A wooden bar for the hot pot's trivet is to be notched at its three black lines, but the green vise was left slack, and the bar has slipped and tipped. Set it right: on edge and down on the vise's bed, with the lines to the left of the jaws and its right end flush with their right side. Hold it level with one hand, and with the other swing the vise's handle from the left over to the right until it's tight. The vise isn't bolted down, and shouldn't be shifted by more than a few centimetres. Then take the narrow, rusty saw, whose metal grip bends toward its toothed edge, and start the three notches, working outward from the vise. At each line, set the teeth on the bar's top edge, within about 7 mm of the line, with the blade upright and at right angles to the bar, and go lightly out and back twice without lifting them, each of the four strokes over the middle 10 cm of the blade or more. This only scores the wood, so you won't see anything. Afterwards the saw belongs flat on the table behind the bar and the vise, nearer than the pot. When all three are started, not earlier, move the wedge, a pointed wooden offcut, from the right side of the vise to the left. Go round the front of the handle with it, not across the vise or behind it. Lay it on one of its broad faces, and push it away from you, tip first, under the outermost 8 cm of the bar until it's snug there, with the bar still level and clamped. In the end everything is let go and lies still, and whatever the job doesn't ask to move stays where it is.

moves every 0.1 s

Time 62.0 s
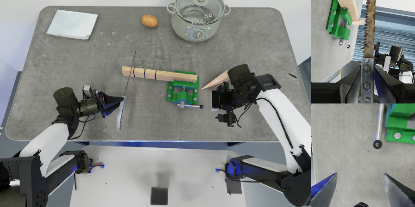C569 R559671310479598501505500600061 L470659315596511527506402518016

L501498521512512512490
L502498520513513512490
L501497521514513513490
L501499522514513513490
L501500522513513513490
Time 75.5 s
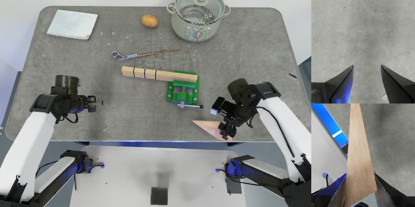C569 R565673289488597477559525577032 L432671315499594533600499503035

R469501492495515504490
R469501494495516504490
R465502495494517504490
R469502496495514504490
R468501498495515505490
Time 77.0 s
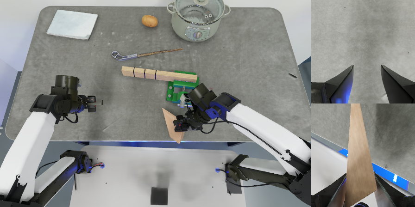C569 R520675290451585482584551515032 L432671315499594533600499503035

R472501510499513507490
R472500512499514507490
R467501514499517508490
R473501513500513506490
R473500516501515506490
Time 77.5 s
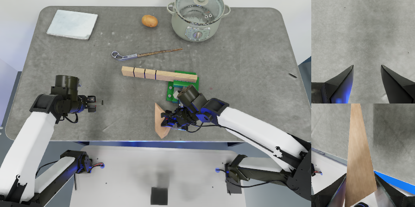C569 R508676294441580490581559496032 L432671315499594533600499503035

R468501518501517507490
R473500516502514507490
R474500519502515507490
R470501522502517508490
R474500519503514507490
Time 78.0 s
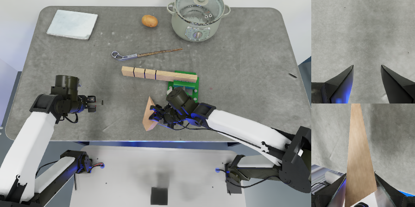C569 R496677301434575504573565478032 L432671315499594533600499503035

R475501520503515507490
R471501525503517507490
R476500522503514506490
R475497525504515508490
R471498529505517509490
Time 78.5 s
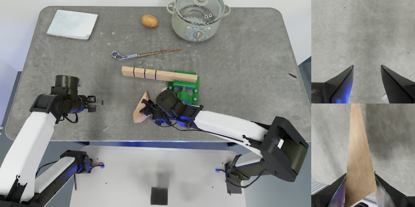C569 R484680309431570520560570462032 L432671315499594533600499503035

R475498525505514507490
R475497526506515507490
R474497528506516508490
R477498526505515508490
R482498523505513507490
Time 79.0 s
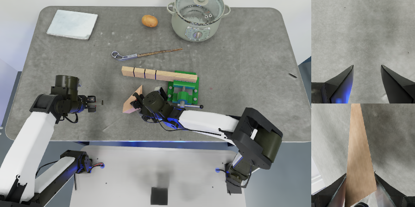C569 R475683318432564536547575454032 L432671315499594533600499503035

R484499520504511506490
R486500517504509505490
R489500515504508504490
R491498513504507504490
R494496510504505503490
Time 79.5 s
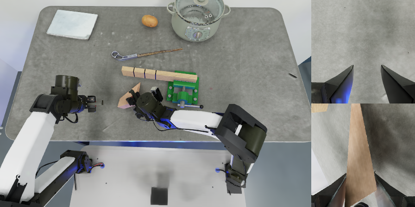C569 R469685324434560546537578450032 L432671315499594533600499503035

R497498508503503502490
R498501506503502502490
R499504506503502501490
R500504506503502501490
R500504505503502501490
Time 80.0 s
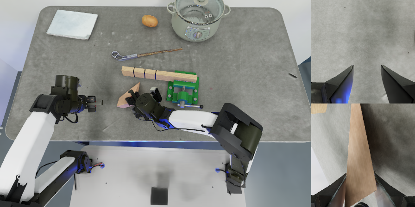C569 R468687325434559547535579450032 L432671315499594533600499503035

R501503504503502501490
R502502503
R502502503
R502502503
R502502503
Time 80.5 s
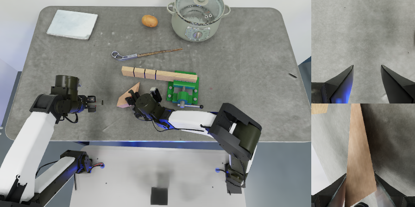C569 R468687325434558548534580451032 L432671315499594533600499503035

R502502503
R502502502
R501501501
hold
hold
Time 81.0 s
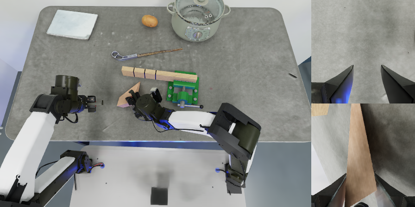C569 R468687325434557549534581452032 L432671315499594533600499503035

R501501501500500500514
R501500501500500500513
R500500501500500500510
hold
hold
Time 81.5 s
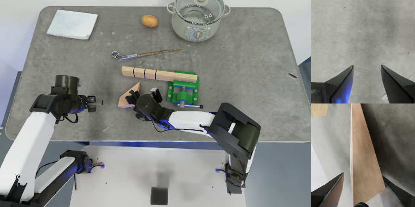C569 R469688325435557549534581452044 L432671315499594533600499503035

hold
R500499500500500500514
R500499500500500500514
R499499500500499500508
hold
